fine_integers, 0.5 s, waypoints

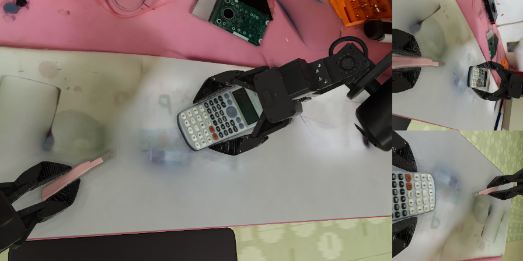R 336 -47 8, -17 69 -70, 96 29 6, 75. L 253 170 10, 47 -74 -49, -84 -54 0, 16. Camera 150 198 731, 23 -30 -93, -7 -95 29
33561,-4707,826,-14408,-19895,-6692,7524,25338,16991,971,20679,-11357,12063,1625

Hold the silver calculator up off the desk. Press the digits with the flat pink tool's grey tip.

33551,-4719,814,-14421,-19908,-6676,9010,25424,17062,952,20649,-11390,12136,3184
